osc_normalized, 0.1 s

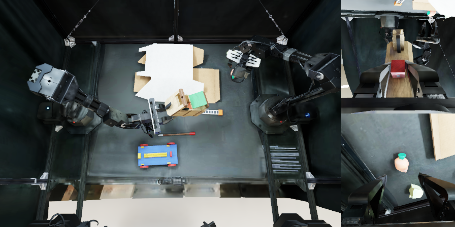R 223 -309 73, 1 0 -100, 37 93 0, 61. L -39 7 167, 21 -97 -8, 98 21 0, 22. Camera -315 26 1022, 30 0 -95, 0 -100 0

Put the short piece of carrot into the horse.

[0.004, 0.004, 0.001, 0.000, 0.000, 0.000, -0.94, 0.000, 0.000, 0.000, 0.000, 0.000, 0.000, 1.00]
